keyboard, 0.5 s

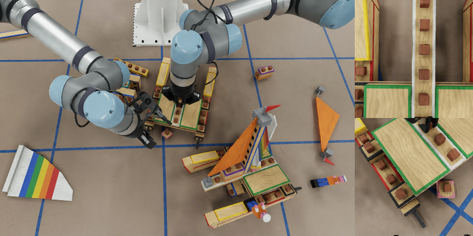R -81 744 274, 19 97 18, 67 0 -74, 82. L 44 736 387, 0 100 1, 98 0 -21, 14. Camera 816, 4 91 41, 100 -5 0

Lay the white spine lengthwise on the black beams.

R> x1 L> x14
